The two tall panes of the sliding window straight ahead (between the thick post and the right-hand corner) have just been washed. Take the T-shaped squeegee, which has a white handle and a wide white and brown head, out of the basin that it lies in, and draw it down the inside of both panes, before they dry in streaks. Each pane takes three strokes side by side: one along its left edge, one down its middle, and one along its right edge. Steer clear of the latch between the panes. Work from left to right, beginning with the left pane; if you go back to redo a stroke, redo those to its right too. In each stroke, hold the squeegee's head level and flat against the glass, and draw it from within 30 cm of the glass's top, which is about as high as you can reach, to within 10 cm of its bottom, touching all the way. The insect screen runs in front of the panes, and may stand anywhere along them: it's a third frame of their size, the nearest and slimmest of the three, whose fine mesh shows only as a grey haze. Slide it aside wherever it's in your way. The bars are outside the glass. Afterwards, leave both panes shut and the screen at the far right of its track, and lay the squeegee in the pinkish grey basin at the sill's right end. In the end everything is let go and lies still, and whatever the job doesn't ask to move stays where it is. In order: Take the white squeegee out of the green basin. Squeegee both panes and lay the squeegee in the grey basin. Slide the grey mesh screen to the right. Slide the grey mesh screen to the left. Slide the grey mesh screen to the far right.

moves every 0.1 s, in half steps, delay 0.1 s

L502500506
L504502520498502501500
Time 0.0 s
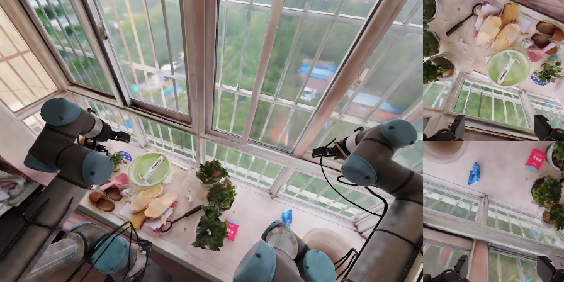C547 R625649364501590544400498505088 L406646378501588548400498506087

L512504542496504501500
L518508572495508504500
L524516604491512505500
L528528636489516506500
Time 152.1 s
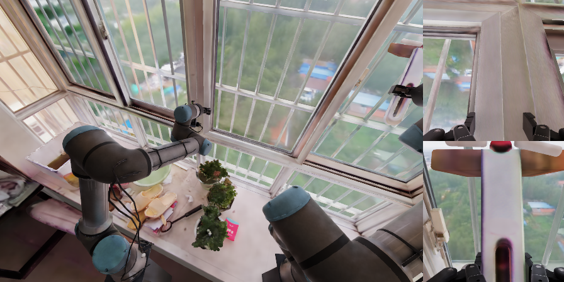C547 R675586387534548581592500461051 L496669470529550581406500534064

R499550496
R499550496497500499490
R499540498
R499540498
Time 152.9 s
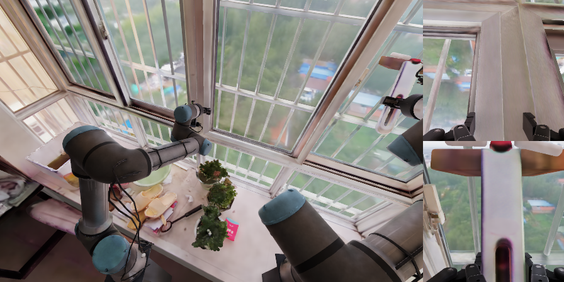C547 R675597386534550580592500460051 L496669470529550581406500534064

R499550496
R499550496496500499490
R499550496
R499540498
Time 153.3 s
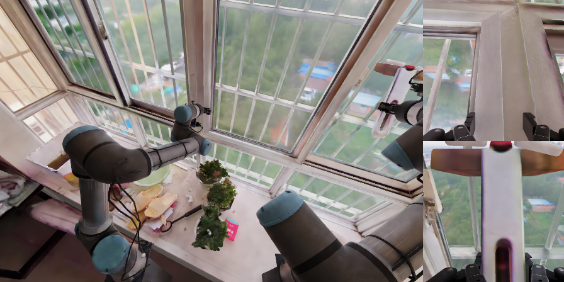C547 R675603386534551579592500460051 L496669470529550581406500534064

R497540499
R497542499
R497546499498500501490
R497548497
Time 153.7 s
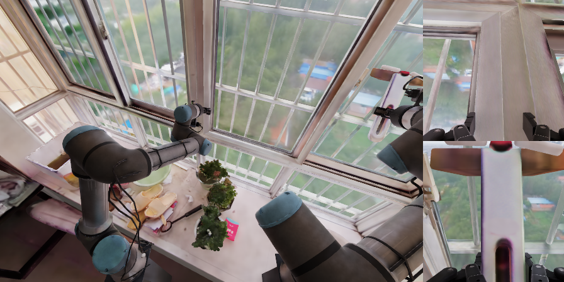C547 R675609386534551579592500460051 L496669470529550581406500534064

R499550496
R499550496498500501490
R499550496
R499550498496500501490
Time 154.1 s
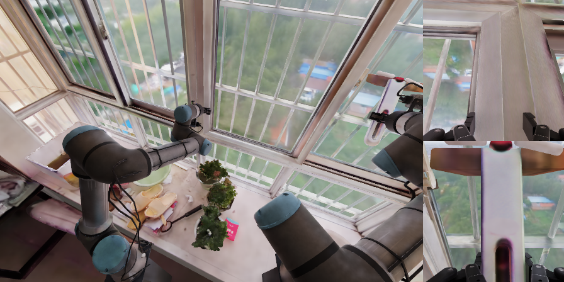C547 R674615386534552578592500460051 L496669470529550581406500534064

R499540498
R499540498
R497542499
R497544499
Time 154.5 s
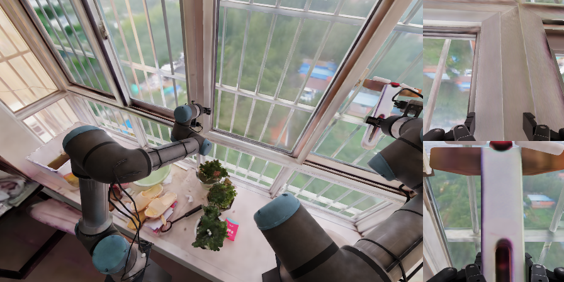C547 R674619386534553578592500460051 L496669470529550581406500534064

R497548497
R497548497498500501490
R499550496
R499550496
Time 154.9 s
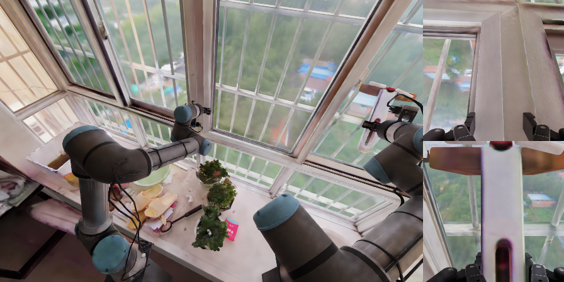C547 R674625386533554577592500460051 L496669470529550581406500534064

R499550496496500501490
R499540498
R499540498
R497542499
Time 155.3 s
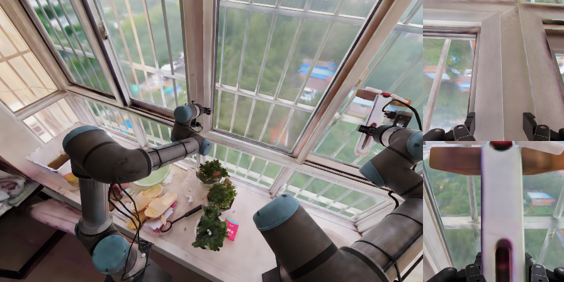C547 R674631385533555577592500460051 L496669470529550581406500534064

R497546499
R499550498498500501490
R499552498
R499552498496500501490
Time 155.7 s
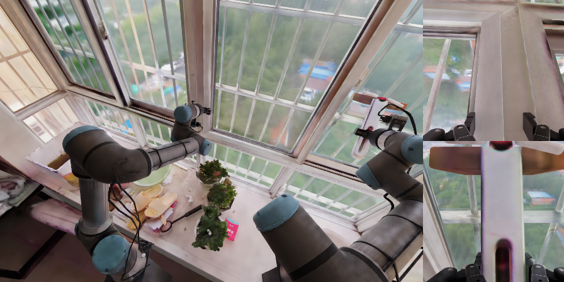C547 R674635385533555576592500460051 L496669470529550581406500534064

R499552498
R499552498
R499542498
R499542498
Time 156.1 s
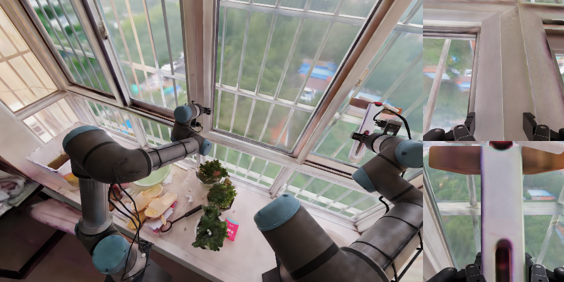C547 R674641385533557576592500460051 L496669470529550581406500534064

R499544498498498501490
R499546498
R499550498496500501490
R499550498
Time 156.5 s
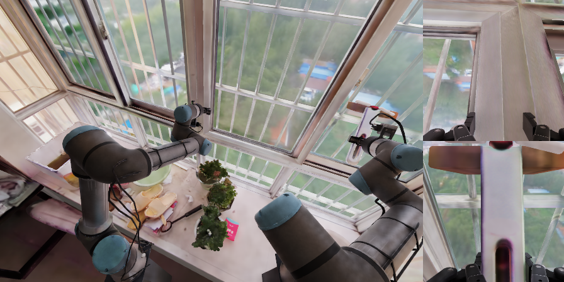C547 R674646385532557575592500460051 L496669470529550581406500534064

R499552496
R497552497
R497552497498500501490
R497542499
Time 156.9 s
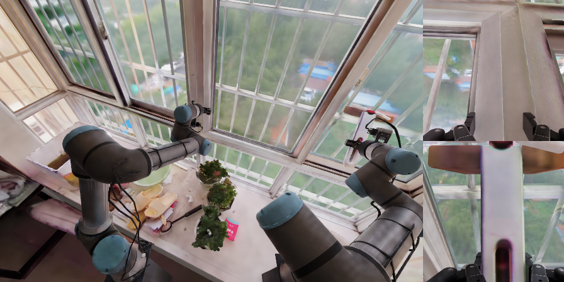C547 R674652385533558575592500460051 L496669470529550581406500534064

R499542498
R499544498496498501490
R499546498
R499550498
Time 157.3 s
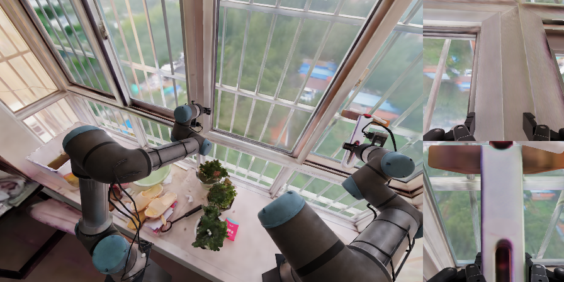C547 R674657385532559574592500460051 L496669470529550581406500534064

R499550498
R499552498
R499552498498500501490
R499552496
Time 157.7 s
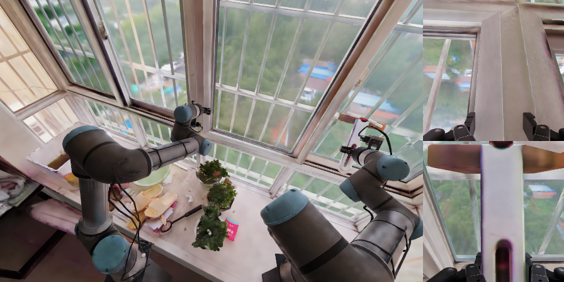C547 R674663384532560574592500461051 L496669470529550581406500534064

R499542496
R499542496496500501490
R499544498
R499546498
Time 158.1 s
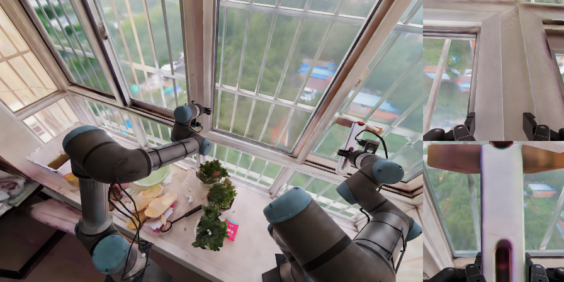C547 R674668384531561573592500460051 L496669470529550581406500534064

R497550499
R497550499498500501490
R497552499
R497552497496500501490
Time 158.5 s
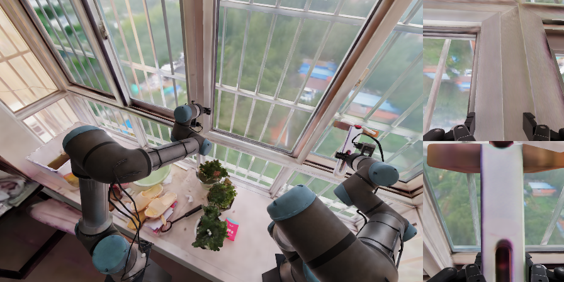C547 R674674384531561573592500460051 L496669470529550581406500534064

R499552496
R499542496
R499542498
R497542499
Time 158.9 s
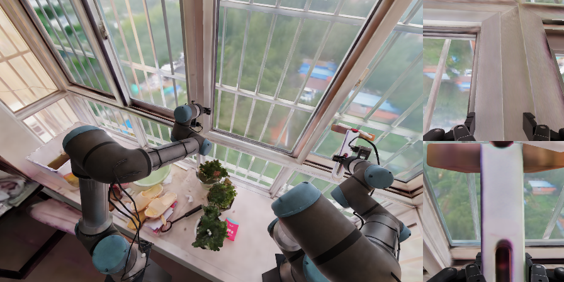C547 R674680384531562572592500460051 L496669470529550581406500534064

R497546499498500501490
R497548499
R497550499496500501490
R499552496
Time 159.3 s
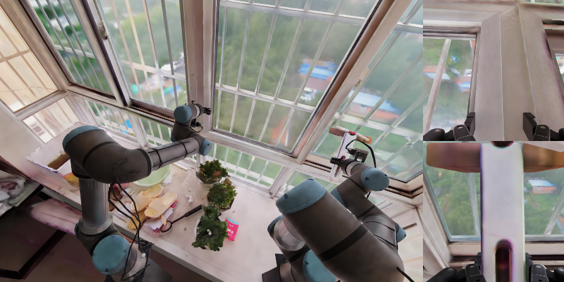C547 R674685384531563571592500460051 L496669470529550581406500534064

R499552496
R499552496
R499542498
R497542499498500501490
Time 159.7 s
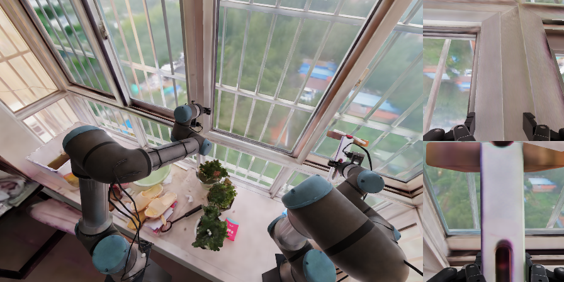C547 R674691384531564571592500460051 L496669470529550581406500534064

R499542498
R497546497496500501490
R497548497
R497550497
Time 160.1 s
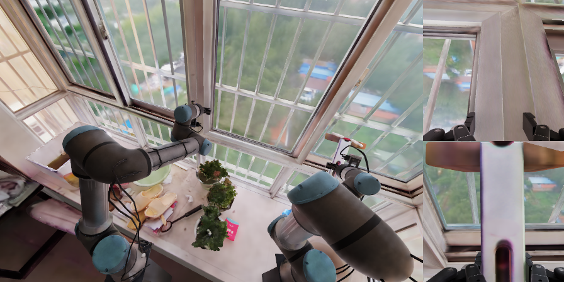C547 R673696383530565570592500460051 L496669470529550581406500534064

R497550497
R499552498496500501490
R499552498
R499542498
